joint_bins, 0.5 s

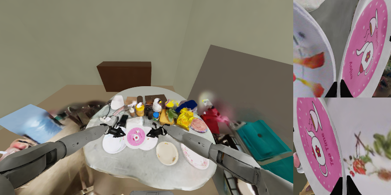R joints -38 -30 73 71 -116 -41 -3, 533 51 75, 0 80 -60, 1 -60 -80, 5. L joints 47 53 -88 -64 101 48 36, 536 280 76, 1 -79 -61, 1 -61 79, 4. Torso joints -143. Base. Camera 155 59 880, 77 1 -64, 1 -100 0

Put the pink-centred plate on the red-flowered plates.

123 107 134 129 133 118 147 0 133 115 118 116 159 117 94 0 128 128 128 128
